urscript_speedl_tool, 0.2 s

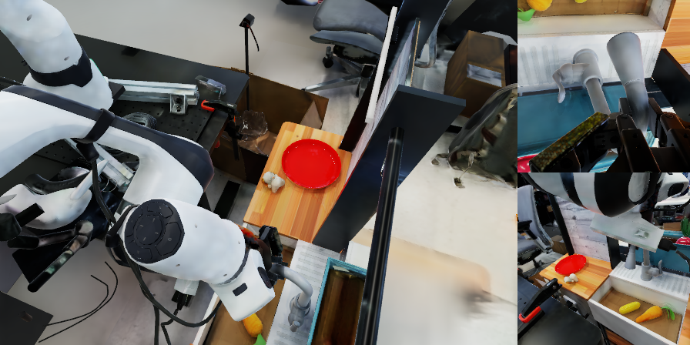R 40 612 164, 45 89 12, 25 -25 94, 21. Camera 914, 0 84 54, 100 0 0

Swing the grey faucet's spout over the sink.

speedl(in_tool([0.000, -0.001, 0.000, -0.01, 0.02, -0.04]), a=5)
rq_move(255)
